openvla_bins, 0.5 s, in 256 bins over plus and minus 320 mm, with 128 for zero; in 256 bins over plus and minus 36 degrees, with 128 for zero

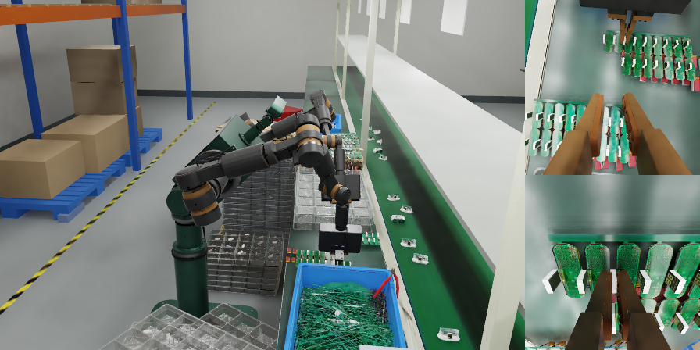R 262 299 1627, 2 85 53, -99 -4 10, 3. L 288 148 1711, 1 98 -18, -100 1 0, 13. Base. Camera 865, 0 -94 -34

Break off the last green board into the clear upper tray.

128 128 128 128 128 128 0 120 164 108 129 145 137 47 128 128 128
